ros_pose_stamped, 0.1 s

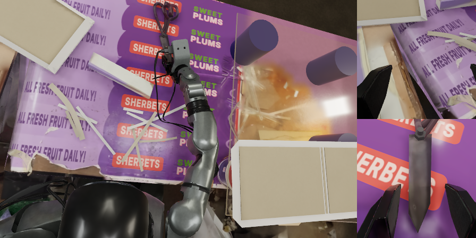R 479 -112 15, 73 27 -63, 35 -94 0, 44. L 165 345 171, 70 -41 -59, -49 -87 2, 82. Camera 149 9 717, 16 -23 -96, 9 -97 25
right_pose: {position: {x: 0.4792, y: -0.1121, z: 0.0150}, orientation: {x: -0.889, y: -0.159, z: -0.423, w: 0.078}}
right_gripper: {position: 0.0443}
left_pose: {position: {x: 0.1645, y: 0.3447, z: 0.1711}, orientation: {x: 0.864, y: -0.222, z: 0.434, w: 0.125}}
left_gripper: {position: 0.0818}

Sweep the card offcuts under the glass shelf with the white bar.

right_pose: {position: {x: 0.4779, y: -0.1129, z: 0.0256}, orientation: {x: -0.887, y: -0.159, z: -0.426, w: 0.077}}
right_gripper: {position: 0.0552}
left_pose: {position: {x: 0.1645, y: 0.3445, z: 0.1712}, orientation: {x: 0.864, y: -0.222, z: 0.434, w: 0.125}}
